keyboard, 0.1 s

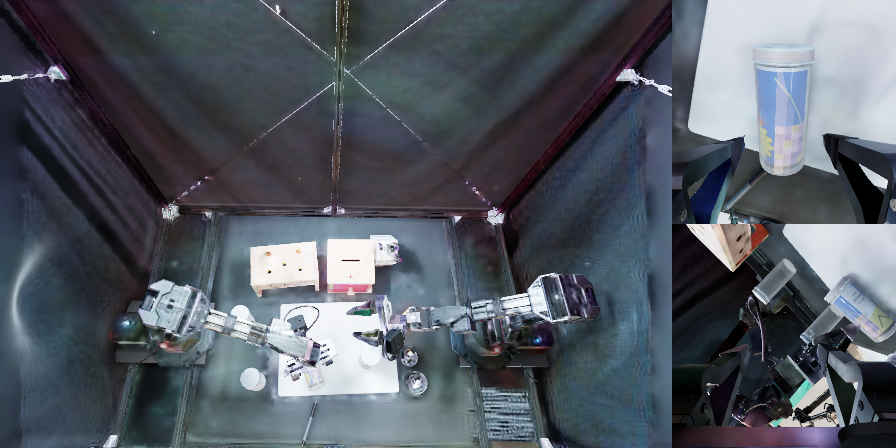R 70 1056 224, -94 33 0, 24 68 -69, 63. L -45 1156 124, 3 100 -6, 92 -1 38, 62. Camera 1237, 2 89 45, 100 -2 0

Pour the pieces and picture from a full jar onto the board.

L> f8
